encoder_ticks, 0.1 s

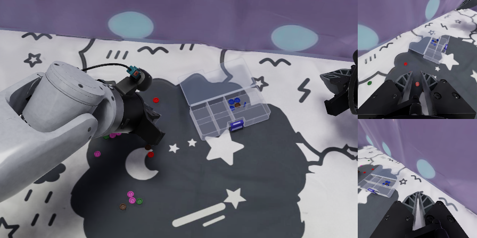R joints -35 -49 16 -39 56 5 37, 618 -275 73, 62 48 -62, 62 -79 0, 0. L joints 45 -64 -26 -74 -52 44 1, 539 18 48, 45 -39 -80, -65 -76 0, 18. Camera 89 -54 842, 49 3 -87, 6 -100 0
1645,1485,2231,1608,2681,2101,2468,0,2559,1322,1755,1211,1451,2553,2055,18

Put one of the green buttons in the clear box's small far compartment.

1645,1485,2231,1608,2681,2101,2468,0,2529,1423,1811,1201,1496,2522,1912,19
